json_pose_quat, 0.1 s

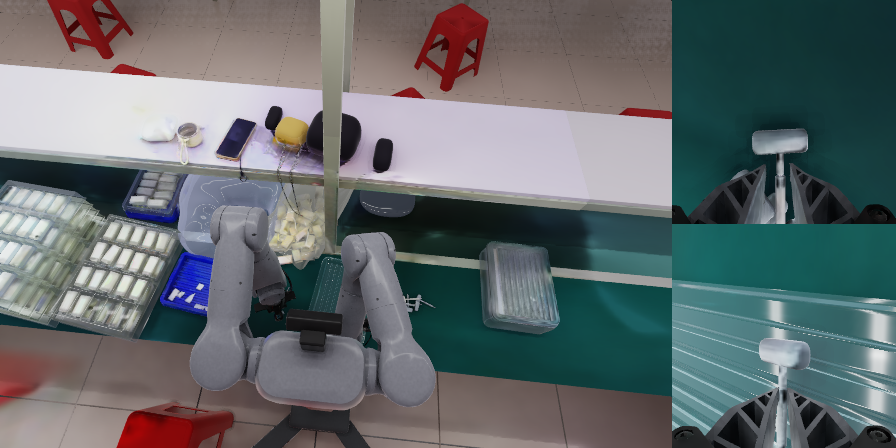R 254 -97 28, 52 -11 -85, -85 1 -53, 4. L 242 179 26, 0 0 -100, -44 90 0, 14. Camera -106 -47 1334, 48 3 -88, 10 -100 1
{"right": {"position": [0.254, -0.097, 0.028], "rotation": [0.156, -0.665, 0.693, -0.229], "gripper": 0.004}, "left": {"position": [0.242, 0.179, 0.026], "rotation": [0.001, -0.227, 0.974, -0.001], "gripper": 0.014}}

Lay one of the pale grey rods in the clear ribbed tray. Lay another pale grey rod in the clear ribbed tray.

{"right": {"position": [0.252, -0.098, 0.024], "rotation": [0.155, -0.662, 0.698, -0.226], "gripper": 0.000}, "left": {"position": [0.241, 0.179, 0.020], "rotation": [0.000, -0.227, 0.974, -0.001], "gripper": 0.013}}
